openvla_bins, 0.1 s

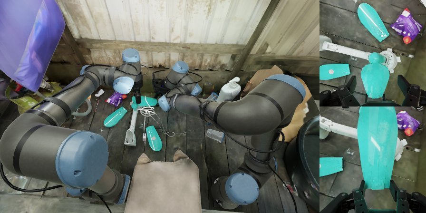R -22 -31 1050, -44 53 72, -21 -84 49, 54. L -131 -54 968, -4 53 85, -22 -83 51, 87. Camera 983, -1 -52 -86

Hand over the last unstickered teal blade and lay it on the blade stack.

126 125 124 125 127 126 127 128 128 128 128 128 128 255
